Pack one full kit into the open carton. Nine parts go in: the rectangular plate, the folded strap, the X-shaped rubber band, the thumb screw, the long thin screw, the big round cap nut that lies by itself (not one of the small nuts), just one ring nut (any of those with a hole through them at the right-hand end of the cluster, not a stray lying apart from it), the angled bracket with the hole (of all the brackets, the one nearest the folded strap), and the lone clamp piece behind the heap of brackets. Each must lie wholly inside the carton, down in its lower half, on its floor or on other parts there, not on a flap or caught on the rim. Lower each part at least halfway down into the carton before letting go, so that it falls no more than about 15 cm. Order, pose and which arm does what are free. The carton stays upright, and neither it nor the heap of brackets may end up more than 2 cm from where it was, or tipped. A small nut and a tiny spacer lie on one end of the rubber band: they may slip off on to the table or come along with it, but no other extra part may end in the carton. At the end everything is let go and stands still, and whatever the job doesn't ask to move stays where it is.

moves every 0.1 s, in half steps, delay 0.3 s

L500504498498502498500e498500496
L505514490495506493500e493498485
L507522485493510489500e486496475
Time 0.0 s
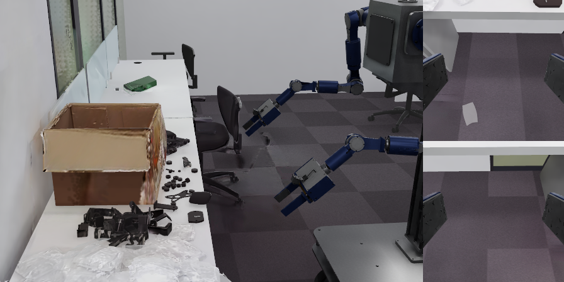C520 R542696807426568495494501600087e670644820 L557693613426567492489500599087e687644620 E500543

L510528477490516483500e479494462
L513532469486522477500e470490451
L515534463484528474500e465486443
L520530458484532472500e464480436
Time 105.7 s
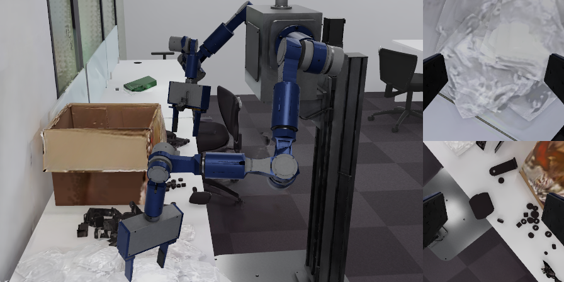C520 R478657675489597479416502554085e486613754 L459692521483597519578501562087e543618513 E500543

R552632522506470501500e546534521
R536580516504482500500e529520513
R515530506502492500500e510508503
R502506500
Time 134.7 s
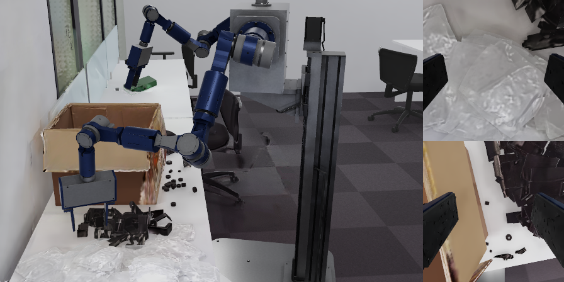C520 R416631767467594498520509598065e492596801 L409692580489597524593501538087e488618549 E500543

B508489480
B508489480
B508489480
B508489480
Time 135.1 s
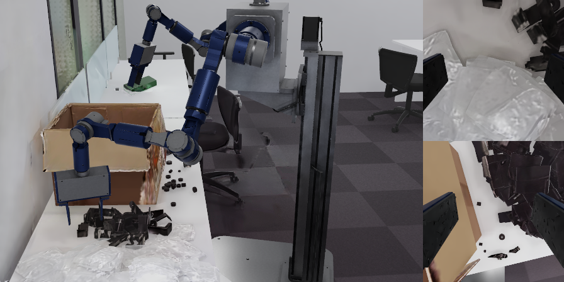C520 R418631776467594499524509597065e495596807 L404692589490597524594501534087e481618555 E500543

B508490480
B508490480
B508490479
B508489479
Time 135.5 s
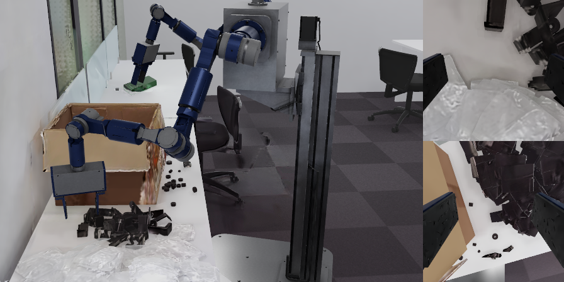C520 R420631784467594501528509596065e499596813 L399692598491597524595501530087e475618561 E500543

B506492485
B504495491
hold
hold
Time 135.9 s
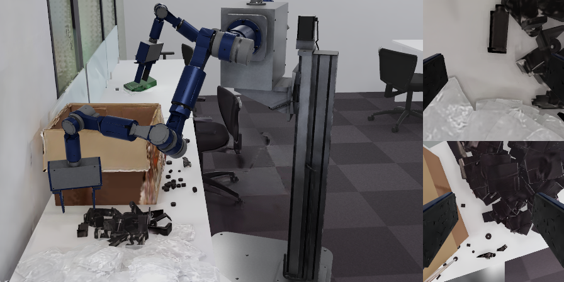C520 R423631793467594502531509595065e502596817 L395692607492597525596501526087e469618567 E500543

hold
hold
hold
L501512504502500499492
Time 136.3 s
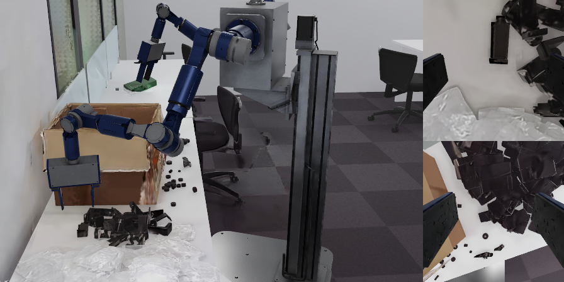C520 R424631796467594502533509594065e504596819 L393692611492597525597501525087e467618570 E500543

L501522508504500499492
L499526509504500501484
L501520508503502501484
L502522508502502499484
L501526508502502499484
L499526509503502501484
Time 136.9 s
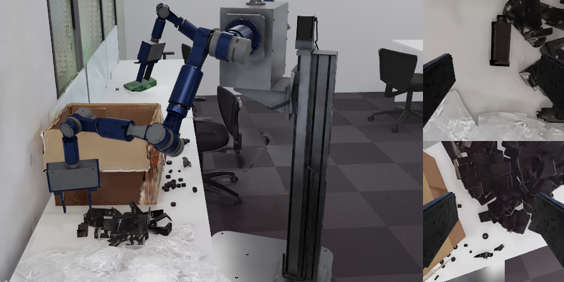C520 R424631796467594502533509594065e504596819 L393695611492596526597501525070e467619570 E500543

L501526508503500501489
L500522506502500499495
L500522506503502501500
L501524508504502501500
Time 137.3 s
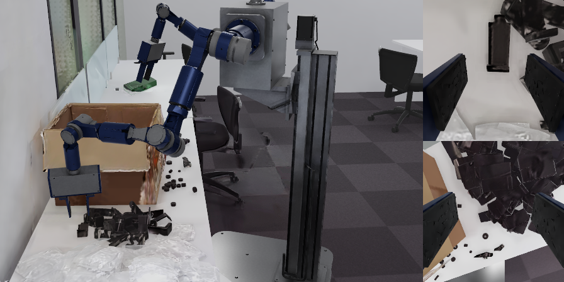C520 R424631796467594502533509594065e504596819 L393700613492596528597501524049e467620572 E500543

L501528510
L499528509503502501500
L499520509
L500520506502500499500
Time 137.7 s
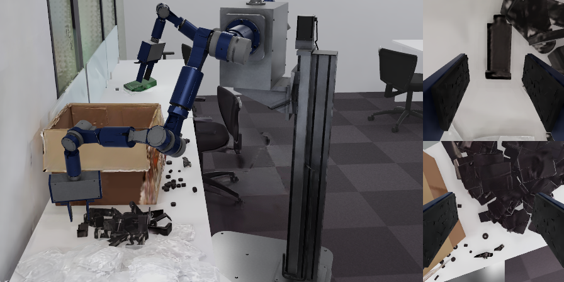C520 R424631796467594502533509594065e504596819 L393706614492595530597501523046e468621574 E500543

L501524508504500499500
L499526509
L499526511
L497526511
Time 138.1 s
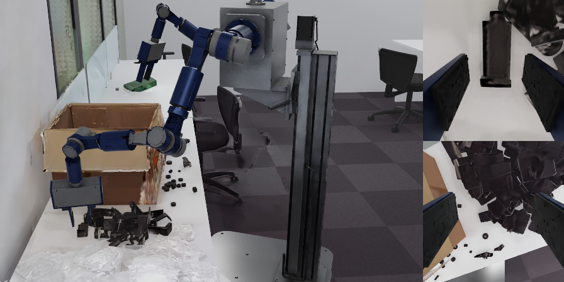C520 R424631796467594502533509594065e504596819 L393711615493595532598500522046e467622576 E500543

L499522509
L498518507
L497516505
L498514507
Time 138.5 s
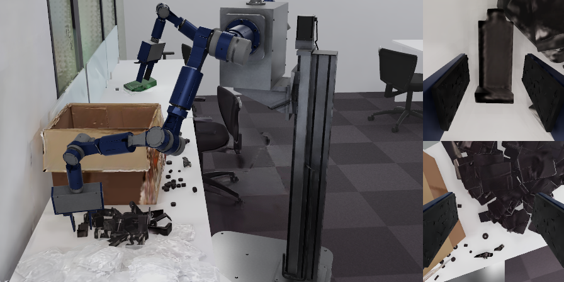C520 R424631796467594502533509594065e504596819 L393716617493594532598500522046e466623579 E500543

L499506504501502502492
L500502500501502502492
L500500500500500500484
L500500500500500500484
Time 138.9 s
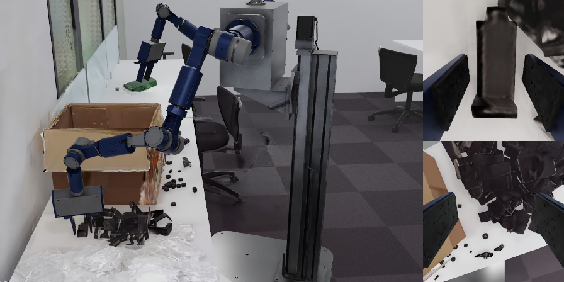C520 R424631796467594502533509594065e504596819 L393719619493594533598500522044e465624581 E500543

L500500500500500500484
L500500500500500500492
L500500500500500500492
L501490496500500500492
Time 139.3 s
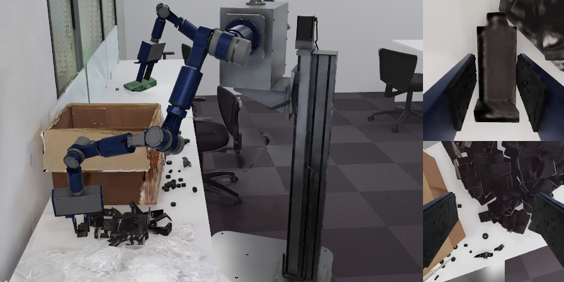C520 R424631796467594502533509594065e504596819 L392719619492594533598501521034e465624582 E500543

L501478491
L501480491
L501480491
L503476491
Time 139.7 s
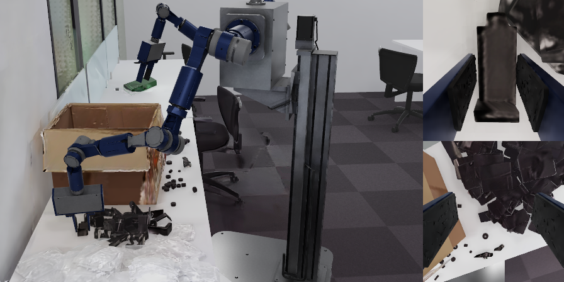C520 R424631796467594502533509594065e504596819 L393717620492594533598501521034e466624581 E500543

L503474491
L503474491
L502484493
L501496497
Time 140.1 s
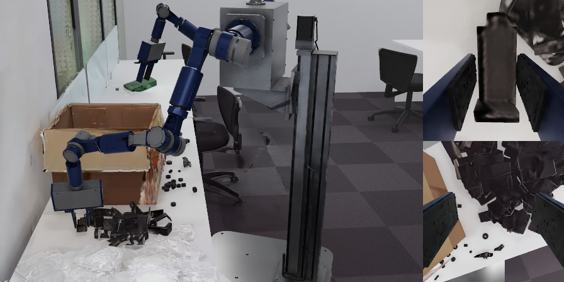C520 R424631796467594502533509594065e504596819 L393712618492594533598501521034e467623578 E500543

hold
hold
hold
L497494503e498500501
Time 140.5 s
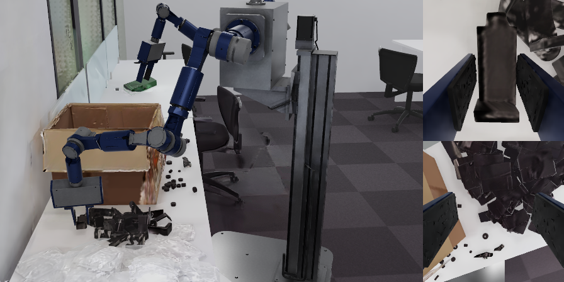C520 R424631796467594502533509594065e504596819 L393710617492594533598501521034e468622576 E500543

L491476511501496497490e495498504
L484450522503490497490e490498509
L476424531501486497490e487498513
L475406533501482497490e482496516
L472390532501478497490e480494521
L474378523499474498490e474490525
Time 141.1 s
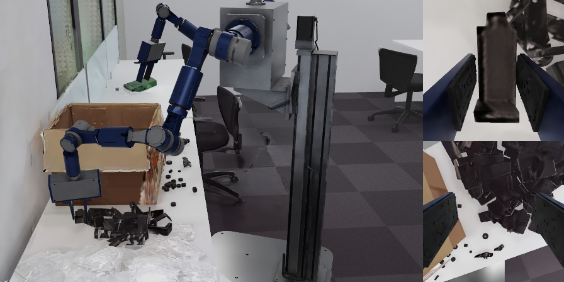C520 R424631796467594502533509594065e504596819 L392703618493594533596498526034e466622577 E500543

L476366516499470498490e471488526
L483362506497466499490e469486529
L488362495496462501490e471484528
L495366485497460503490e473484528
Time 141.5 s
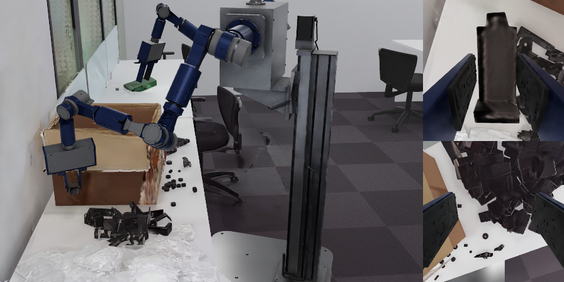C520 R424631796467594502533509594065e504596819 L386679624489594532590496544034e462621581 E500543

L503374478499458503490e473484528
L512386471501456504490e474484525
L516400470501458504490e478486524
L518418471501462504490e480484521
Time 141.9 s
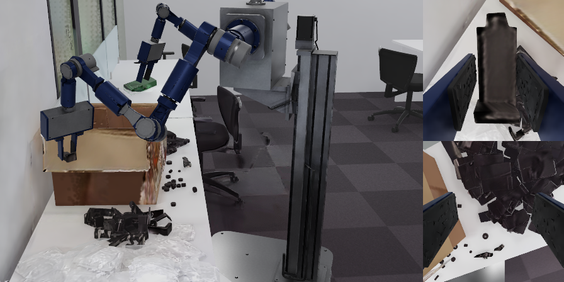C520 R424631796467594502533509594065e504596819 L385650622480595525573497568034e456617587 E500543

L518434477503468503490e484488516
L515454482503476503490e489490512
L509474489501488502490e494494508
L503490495e497498503
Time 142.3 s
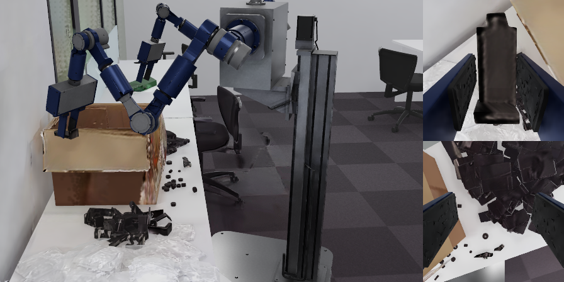C520 R424631796467594502533509594065e504596819 L388631616472594519550497587034e452614591 E500543

hold
hold
hold
hold
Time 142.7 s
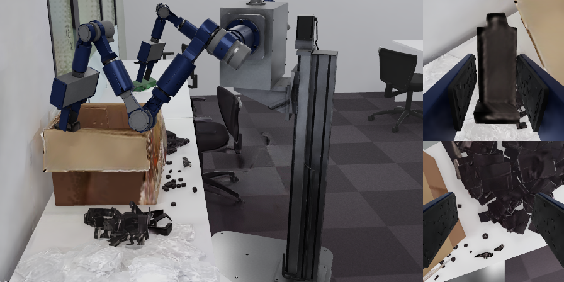C520 R424631796467594502533509594065e504596819 L390626614469593517542497591034e451613593 E500543

L499506515502498499490e499502509
L496514554506496494490e495504531
L494524605511494488490e488502561
L494526651512492486490e486500588
L503524688512490484490e487494609
L515512713510490484490e491484623
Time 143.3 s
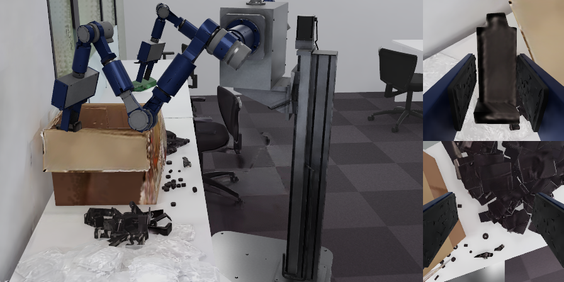C520 R424631795467594502533509594065e504596819 L390628621472594519539493592034e450613598 E500543

L529498722509492489490e497476629
L540482718507494496490e505468627
L546470697504494499490e509462615
L546464666501496504490e512460597
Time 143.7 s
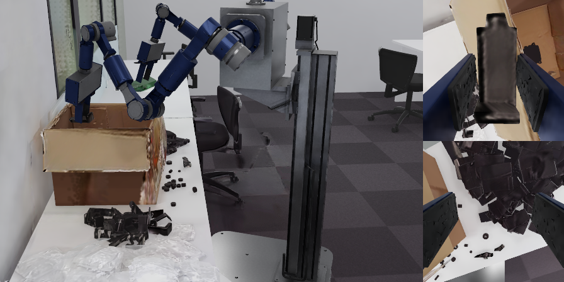C520 R424631795467594502532509594065e504596819 L391632661481595525530482594034e448611620 E500543

L539468624502498506490e515468573
L526478574e510480543
L511490528e504492518
L502498506
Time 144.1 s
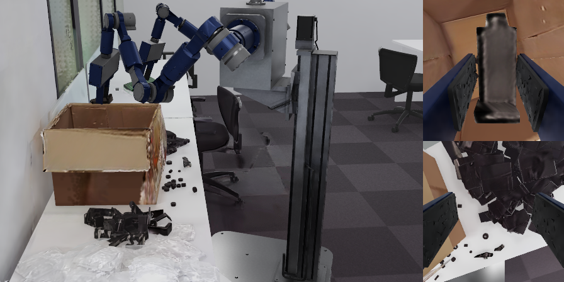C520 R424631795467594502533509594065e504596819 L401626699480594526526479594034e450605641 E500543

hold
hold
hold
L497518503498496501490e504510499
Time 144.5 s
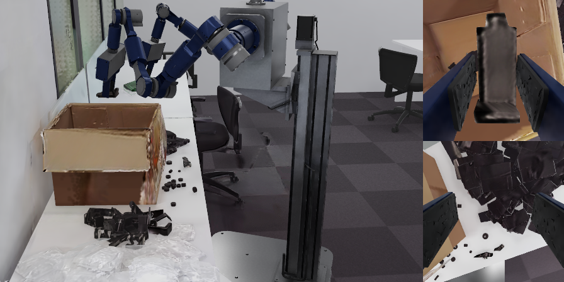C520 R424631796467594502533509594065e504596819 L403624707479594527526478594034e451603647 E500543

L490568507496486499490e514528491
L485632511492478501490e526550483
L490684507488476502490e537566478
L503712501486478502490e546572475
L519718494487482504490e552570473
L536700488488490508490e552564473
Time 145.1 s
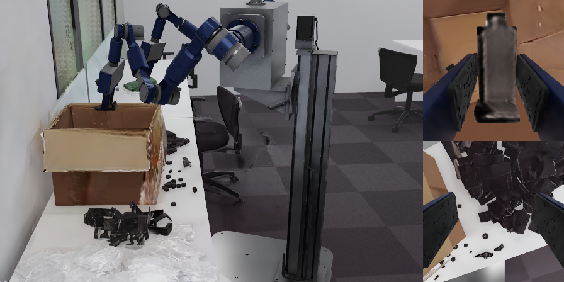C520 R424631796467594502533509594065e504596819 L400643709476595521515482597034e455609645 E500543

L542660487492496507490e545550477
L530600490495498504490e529530486
L513540496e511510496
L502506499
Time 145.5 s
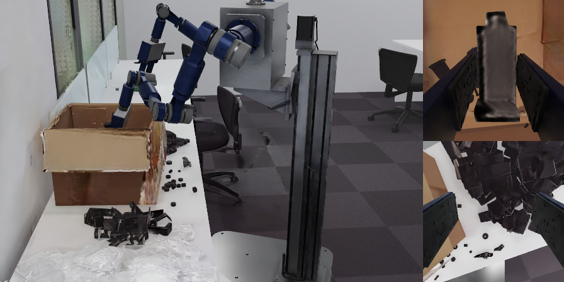C520 R424631796467594502533509594065e504596819 L405685708470595509504492600034e464622640 E500543

hold
hold
hold
L501500502500500500533
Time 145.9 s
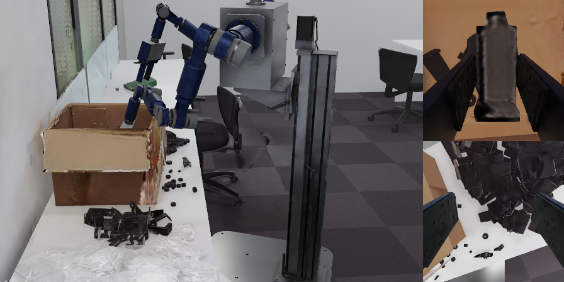C520 R424631796467594502533509594065e504596819 L407694706469595507503494600034e467626638 E500543

L500500500500500500533
L500500500500500500516
hold
hold
hold
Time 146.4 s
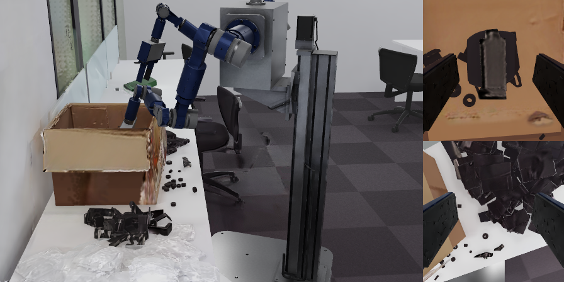C520 R424631796467594502533509594065e504596819 L407694706469595507503494600066e467626638 E500543

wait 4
L497484503e492494501
L489436510504496499500e473478507
L482378516506494498500e453456511
L487334517504496499500e438436516
L499312511e432422518
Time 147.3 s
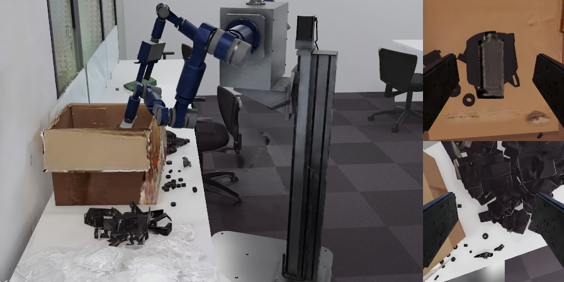C520 R424631796467594502533509594065e504596819 L407691707469595508503493600066e465624638 E500543

L512310498e436416516
L521330487496504501500e445420513
L524368482495508504500e459432509
L514418485497506503500e476458504
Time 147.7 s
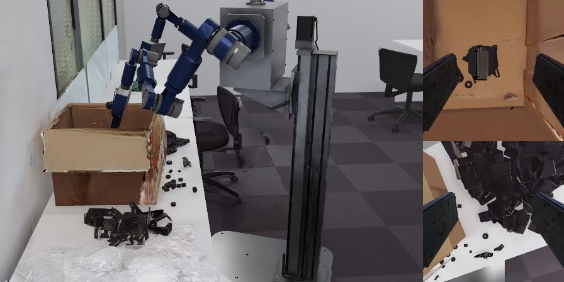C520 R424631796467594502533509594065e504596819 L407656710470595509500490600066e454611641 E500543

L504468492e492484502
L501494497
hold
hold
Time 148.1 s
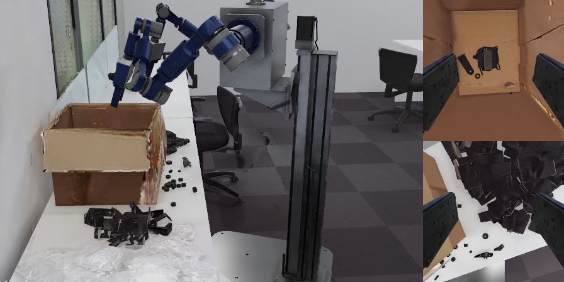C520 R424631796467594502533509594065e504596819 L410632707469595508504493600066e446599643 E500543

hold
hold
hold
hold
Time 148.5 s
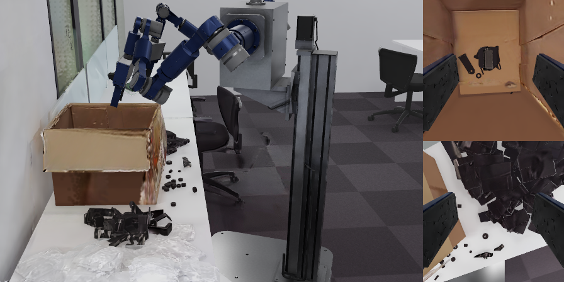C520 R424631796467594502533509594065e504596819 L410632707469595508504493600066e446599643 E500543

hold
hold
hold
hold
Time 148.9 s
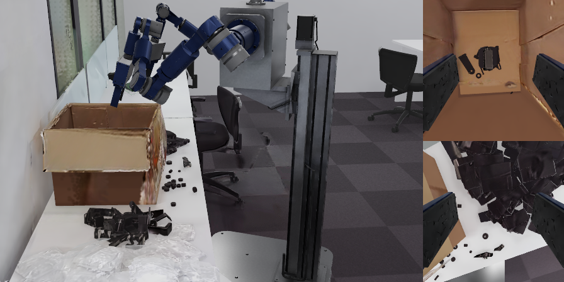C520 R424631796467594502533509594065e504596819 L410632706469595508504493600066e446599643 E500543

hold
hold
hold
hold
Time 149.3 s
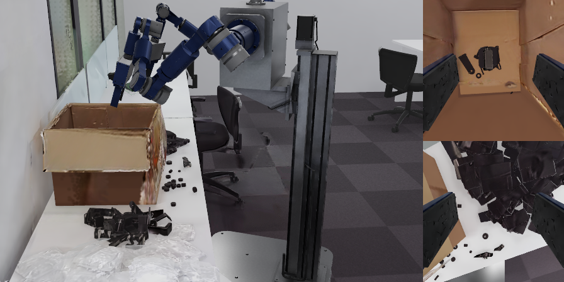C520 R424631796467594502533509594065e504596819 L410632706469595508504493600066e446599643 E500543

done
